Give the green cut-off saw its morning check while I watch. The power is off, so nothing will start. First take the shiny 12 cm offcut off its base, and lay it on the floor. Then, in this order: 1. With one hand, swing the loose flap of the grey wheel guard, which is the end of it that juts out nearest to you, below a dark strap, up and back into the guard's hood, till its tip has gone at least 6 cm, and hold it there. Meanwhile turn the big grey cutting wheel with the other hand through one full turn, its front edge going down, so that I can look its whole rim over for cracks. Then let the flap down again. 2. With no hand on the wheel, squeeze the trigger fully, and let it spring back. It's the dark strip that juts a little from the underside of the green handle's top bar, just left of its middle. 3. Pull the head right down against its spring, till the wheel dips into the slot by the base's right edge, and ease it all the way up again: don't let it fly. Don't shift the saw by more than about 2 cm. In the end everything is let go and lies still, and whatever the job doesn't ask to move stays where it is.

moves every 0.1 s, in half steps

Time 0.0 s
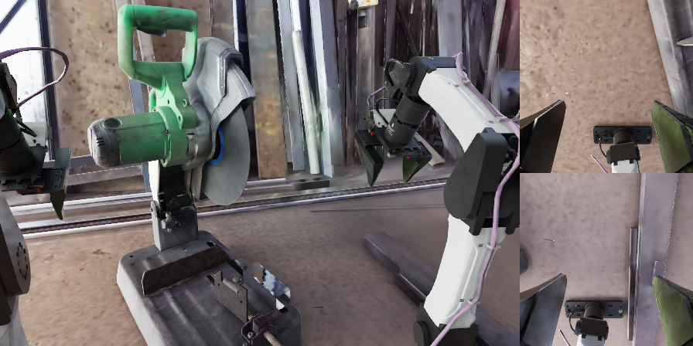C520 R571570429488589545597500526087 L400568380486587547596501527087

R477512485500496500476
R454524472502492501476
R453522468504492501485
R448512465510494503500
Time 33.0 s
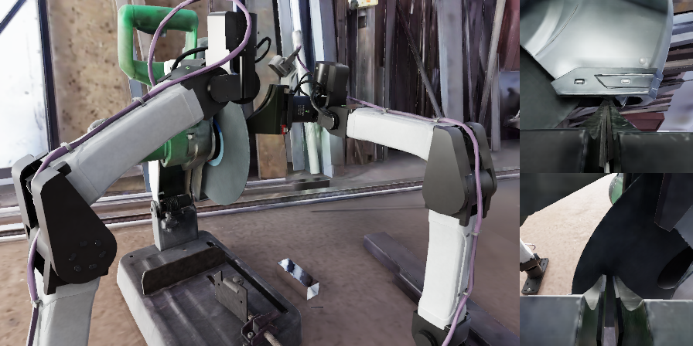C520 R488539422403496475475508597006 L486512431473500596499400500000

R504564457510494507500
R499566466512492508500
R495566472514492508500
R489562478514490508500
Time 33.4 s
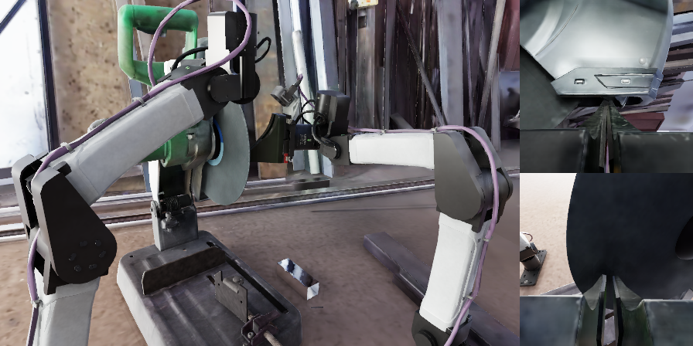C520 R489554420403497476476509597006 L486512431473500596499400500000

R486562484516490509500
R479560492516490509500
R473568501512490508500
R461580514509490505500
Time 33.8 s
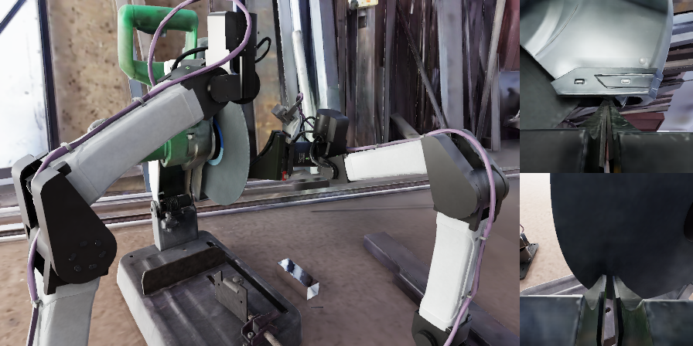C520 R488563421403495476476504597006 L486512431473500596499400500000

R454588522506490502500
R446580529506492502500
R444570530505492504500
R440556537507492504500
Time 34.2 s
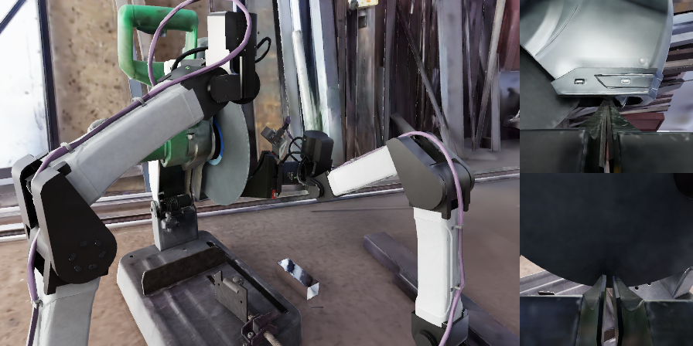C520 R483577428403496476475506597006 L486512431473500596499400500000

R434544544509492505500
R432530550509492505500
R433522552511494505500
R460510555511494505500
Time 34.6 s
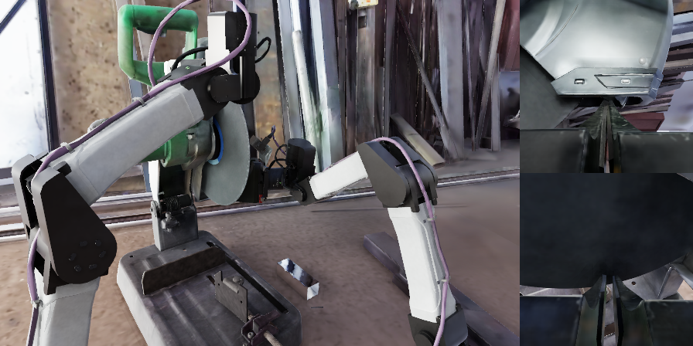C520 R475584438403496474474506596006 L486512431473500596499400500000

R488502559509494505500
R517472530509494505500
R539446503507496504500
R550412468506496502500
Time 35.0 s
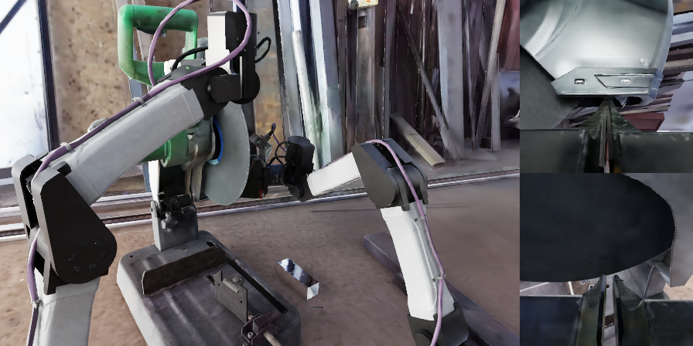C520 R477582443404495474474505596006 L486512431473500596499400500000

R557376437507496504500
R555350424507494504500
R552348427506496502500
R538362446
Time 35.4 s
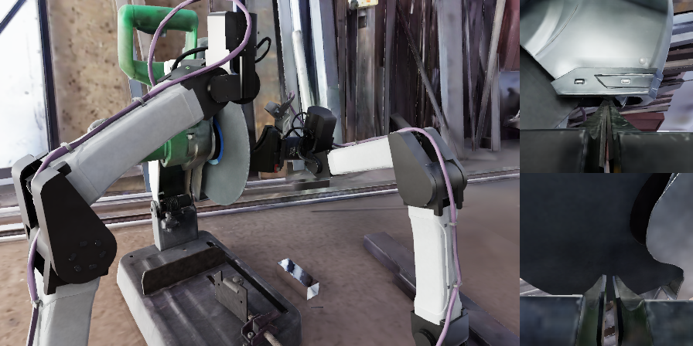C520 R486559433404494472472499596006 L486512431473500596499400500000

R527366464495498496500
R517364476495498496500
R515366477495498496500
R505392474493498496500
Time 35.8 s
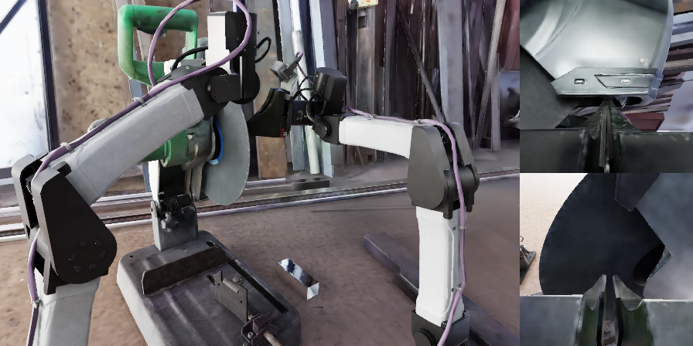C520 R488537430404494471471497596006 L486512431473500596499400500000

R495424472491498495500
R485470473489498495500
R478492473489500495500
R476500468493500496500
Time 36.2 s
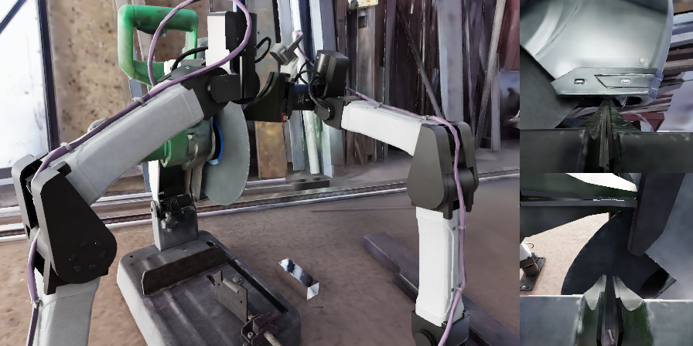C520 R487531426405495470470502595006 L486512431473500596499400500000

R478496467
R492508462
R504522457505506504500
R507546452505502504500
